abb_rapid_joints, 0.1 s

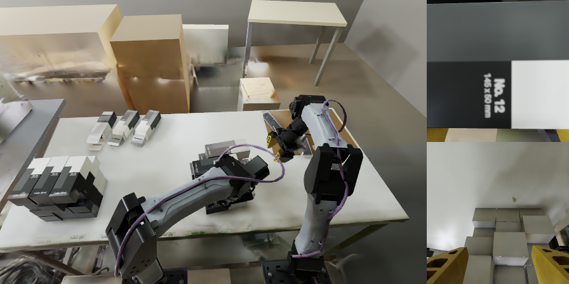R joints -9 117 112 -90 -24 71, 375 -220 179, -2 41 -91, -99 -14 -5, 60. L joints -58 95 82 -70 -19 -65, 217 -17 167, 34 7 -94, 15 -99 -2, 94. Camera -95 42 810, 65 -4 -76, -7 -100 -1
T_ROB_R: MoveAbsJ [-8.7,116.9,111.8,-89.9,-24.0,71.4], vmax, fine, tool0;
T_ROB_R: g_MoveTo 60.1;
T_ROB_L: MoveAbsJ [-58.1,94.9,82.4,-70.1,-19.1,-65.0], vmax, fine, tool0;
T_ROB_L: g_MoveTo 94.4;

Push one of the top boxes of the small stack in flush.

T_ROB_R: g_MoveTo 60.2;
T_ROB_L: MoveAbsJ [-57.7,94.9,82.4,-69.3,-18.3,-64.4], vmax, fine, tool0;
